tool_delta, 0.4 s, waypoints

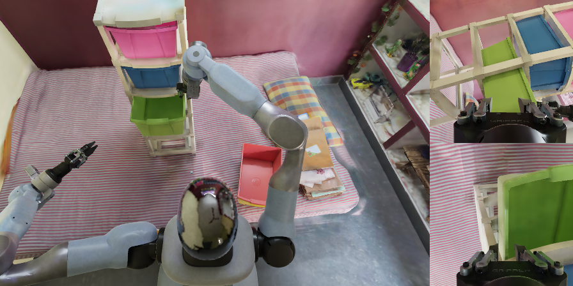R -112 777 695, -24 92 32, -97 -23 -7, 26. L -481 859 502, 64 0 77, 20 -97 -16, 43. Camera 1313, 2 86 52, 100 -2 0

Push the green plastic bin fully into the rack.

R576542451482493508474 L500500500500500500501
